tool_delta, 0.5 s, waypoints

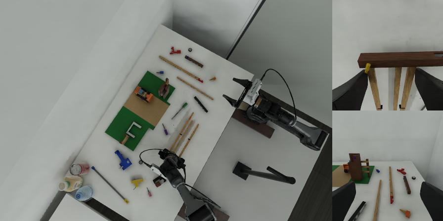R 309 1254 319, -84 12 52, 53 2 85, 88. L 39 1392 -3, 13 97 20, -85 1 53, 65. Camera 1440, 0 99 17, 100 0 0

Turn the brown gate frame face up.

L511525461504500548460
